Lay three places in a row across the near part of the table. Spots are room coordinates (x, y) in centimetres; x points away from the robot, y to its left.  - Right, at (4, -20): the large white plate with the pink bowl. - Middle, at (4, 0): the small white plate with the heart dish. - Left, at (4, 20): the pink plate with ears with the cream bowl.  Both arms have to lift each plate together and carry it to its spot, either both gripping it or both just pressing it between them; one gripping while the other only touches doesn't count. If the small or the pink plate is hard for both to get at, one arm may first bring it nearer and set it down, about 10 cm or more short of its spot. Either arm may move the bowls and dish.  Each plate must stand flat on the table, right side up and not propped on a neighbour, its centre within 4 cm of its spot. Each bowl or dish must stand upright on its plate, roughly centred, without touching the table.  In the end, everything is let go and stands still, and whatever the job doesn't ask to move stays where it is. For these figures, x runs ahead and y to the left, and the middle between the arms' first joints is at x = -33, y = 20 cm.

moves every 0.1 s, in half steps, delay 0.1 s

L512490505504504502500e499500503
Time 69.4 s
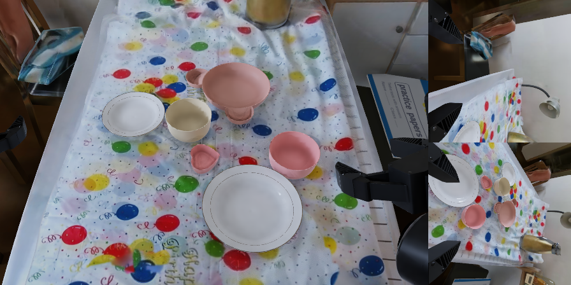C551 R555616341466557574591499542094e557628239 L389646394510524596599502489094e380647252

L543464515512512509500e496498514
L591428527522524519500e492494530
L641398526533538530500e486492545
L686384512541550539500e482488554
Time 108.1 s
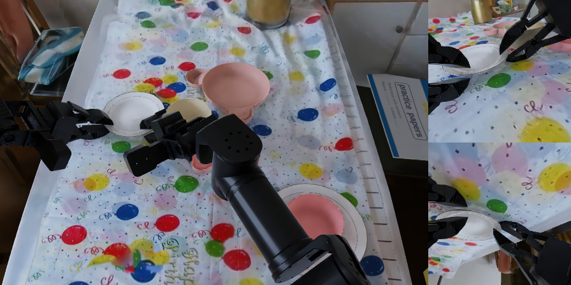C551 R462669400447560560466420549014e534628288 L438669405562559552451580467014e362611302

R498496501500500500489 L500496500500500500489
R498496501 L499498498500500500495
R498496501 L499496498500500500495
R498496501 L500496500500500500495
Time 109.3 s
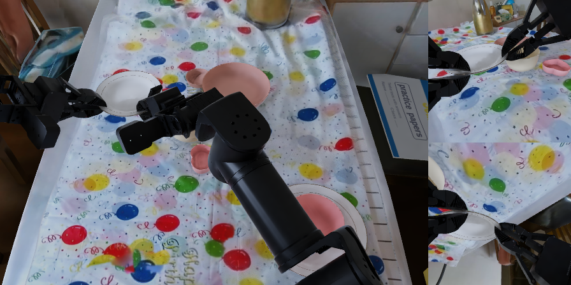C551 R462651399447560560466420549005e537626288 L438651403562559552451581467006e356608300

R505498488 L507498487
R510496476 L512496477
R514496472 L515496473
R512496473500502500496 L515496473500504500495
R510496476 L512496477
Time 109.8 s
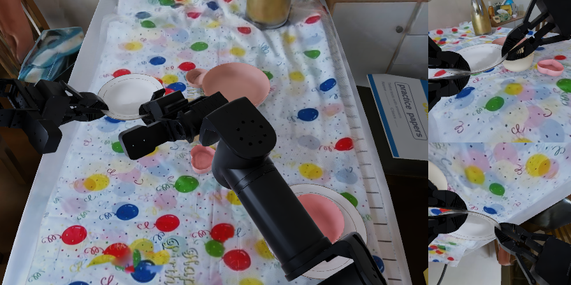C551 R465650394447560560466420550005e540627285 L441650399562559552451581467006e354609298

R510496476 L512496477
R513496474500502500496 L515496473
R514498472 L515498473500502500495
R514498472 L515498473
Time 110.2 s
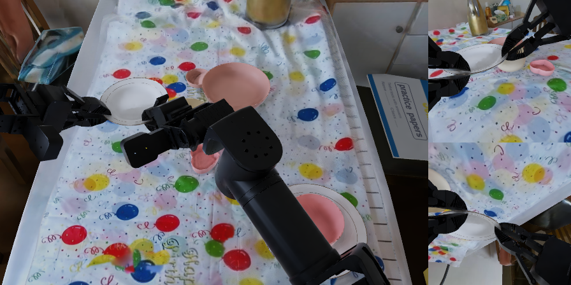C551 R467649390448560561467420550005e543628280 L443649394562559551451581467006e353610297

R514496472501502502496 L515496473500504500495
R512496473 L515496473
R512496473 L515496473
R510498481 L511498480
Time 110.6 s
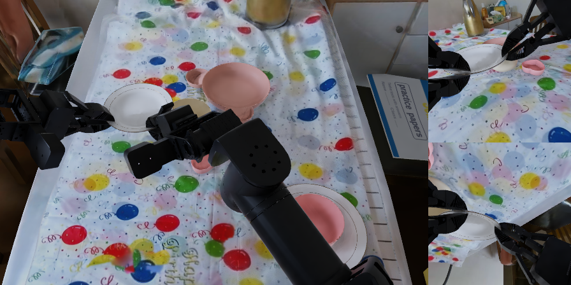C551 R470649384449560562468420550005e546629275 L446649390563559550450581468006e351611295

R509498479500502500496 L510498481500504500495
R511498475 L512498477
R514498472500502500496 L515498473
R514500472 L516500472500502500495
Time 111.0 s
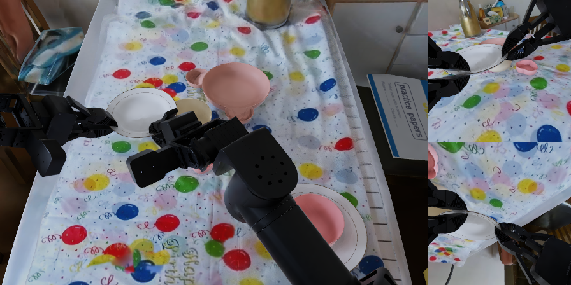C551 R472648381449560562468420551005e548629271 L448648386564559549450581469006e351612294

R514500472500502500496 L515500473
R514500472 L515500473500504500495
R514500472500504500496 L515498473
R511500478 L511500480
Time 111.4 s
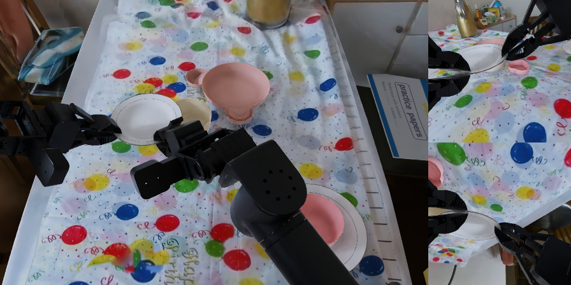C551 R475648375451560563469420551005e552629266 L451648381565559548449581470006e350613292

R511502478 L513502479500504500495
R513502474 L514502476
R514502472500502500496 L515502473
R514502472 L515502473500504500495
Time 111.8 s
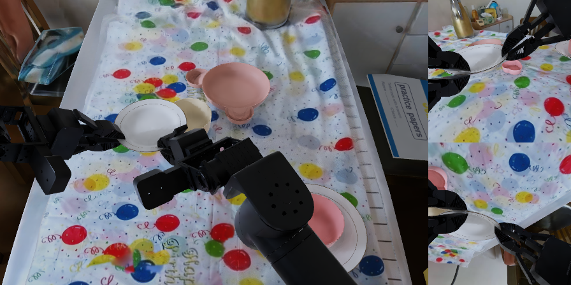C551 R477648370452560564470420552005e554628261 L454648376566559547449581471006e349614291

R514502472500502500496 L515502473
R514502472 L516502472
R514502472500504500496 L516502472498502501495
R511502478 L513502479
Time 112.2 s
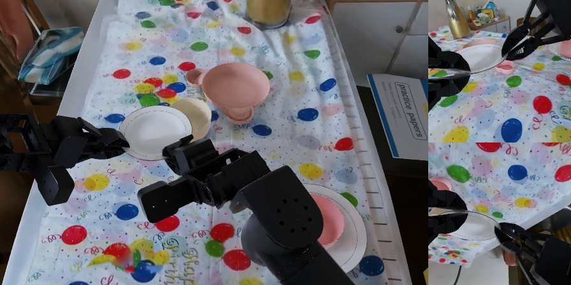C551 R480649365453560565471420553005e557627255 L457649372566559546448580471006e349615290

R511502480 L511502480500504500495
R514504476 L515504478
R516504472500502500496 L517504474
R515504471 L516504472500504500495
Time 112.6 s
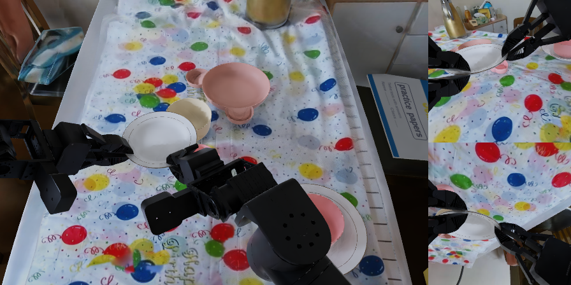C551 R482649361453559566471420552005e559626251 L459649368567559545448581472006e349616289

R515504471500504500496 L516504472
R515504473 L516504475
R515506473 L516504475500504500495
R513504479499502498496 L513504479
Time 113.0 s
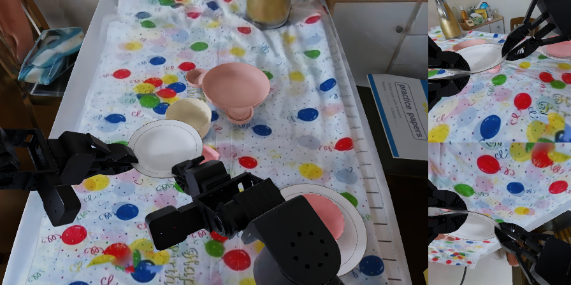C551 R485650355455559567473420553005e561624244 L462650363568559544447581473006e349617288

R513504479 L513504479
R514504476500502500496 L517504477
R516506472 L517506474500504500495
R516506472498504501496 L517506474
